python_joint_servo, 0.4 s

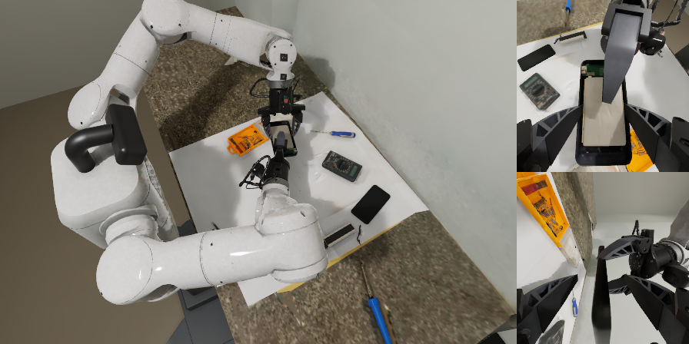R joints 20 -70 -65 -110 19 10 -56, 452 72 147, 52 85 -8, 3 7 100, 80. L joints 150 59 -133 -75 -65 0 -68, 463 101 150, -14 -46 -88, -96 29 1, 75. Camera 147 -402 919, 21 46 -86, 91 -42 0
right.servo_j([0.349, -1.227, -1.134, -1.919, 0.330, 0.181, -0.974])
right.gripper.move(0.080)
left.servo_j([2.615, 1.030, -2.326, -1.303, -1.131, -0.007, -1.190])
left.gripper.move(0.075)

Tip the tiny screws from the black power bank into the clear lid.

right.servo_j([0.353, -1.227, -1.135, -1.922, 0.329, 0.184, -0.974])
right.gripper.move(0.030)
left.gripper.move(0.034)
